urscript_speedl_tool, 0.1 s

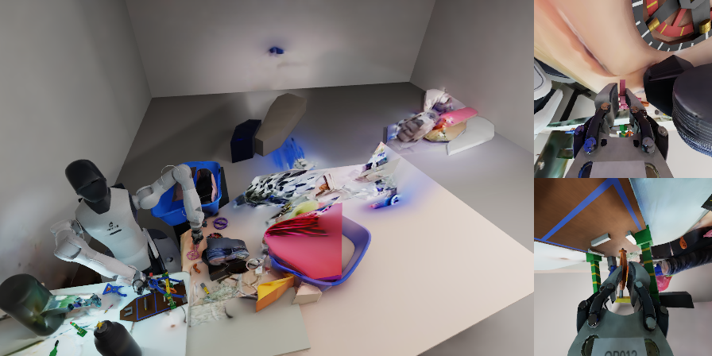R -624 1533 854, 63 77 12, 6 -20 98, 7. L -503 1587 1234, -5 99 -16, 96 0 -28, 10. Camera 1658, 0 62 78, 100 0 0

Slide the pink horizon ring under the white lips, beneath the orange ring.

speedl(in_tool([0.001, -0.013, 0.004, 0.11, -0.09, -0.18]), a=5) # right
rq_move(255) # right
speedl(in_tool([0.000, 0.000, 0.000, 0.00, 0.00, 0.00]), a=5) # left
rq_move(255) # left
